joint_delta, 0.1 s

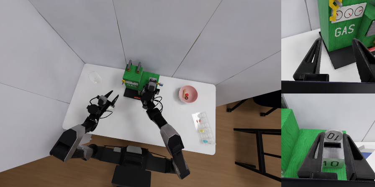R joints 39 132 -107 -13 -43 9, 536 -51 230, 97 -8 -21, -8 -100 -1, 27. L joints -13 102 -32 -62 -11 2, 419 195 189, 89 -42 -16, -43 -90 0, 49. Camera 235 -16 952, 27 4 -96, 16 -99 0

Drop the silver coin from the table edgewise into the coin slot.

R498505511486503499488 L500500500500500500501
